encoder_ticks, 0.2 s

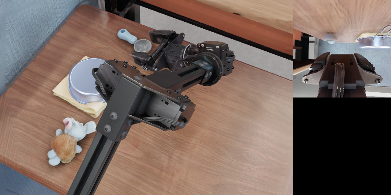R joints -8 49 -13 71 78 55, 437 88 61, 10 91 -40, -99 11 -2, 54. Camera 11 -137 633, 48 25 -84, 47 -88 0
1961,2607,1897,2859,2935,2668,54

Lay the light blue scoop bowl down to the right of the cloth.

1980,2620,1875,2895,2898,2696,55
